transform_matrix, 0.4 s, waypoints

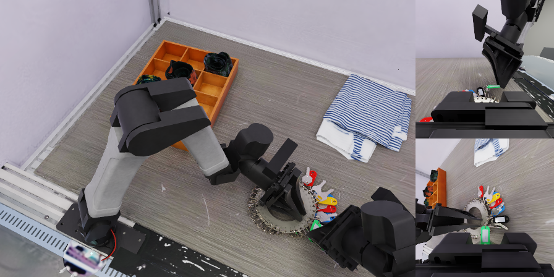R 157 -130 63, 53 41 -74, -12 -83 -55, 18. L 210 -92 32, -24 -96 -16, -97 23 6, 16. Camera -126 -3 719, 53 22 -82, 40 -92 1
right matrix: 0.839 -0.122 0.531 0.157 -0.382 -0.827 0.413 -0.130 0.388 -0.549 -0.740 0.063; gripper: 0.018
left matrix: 0.025 -0.971 -0.239 0.210 -0.168 0.231 -0.958 -0.092 0.986 0.064 -0.157 0.032; gripper: 0.016

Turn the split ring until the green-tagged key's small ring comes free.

right matrix: 0.838 -0.123 0.531 0.157 -0.383 -0.826 0.413 -0.130 0.388 -0.550 -0.739 0.063; gripper: 0.000
left matrix: 0.014 -0.961 -0.278 0.205 -0.069 0.276 -0.959 -0.093 0.997 0.033 -0.063 0.045
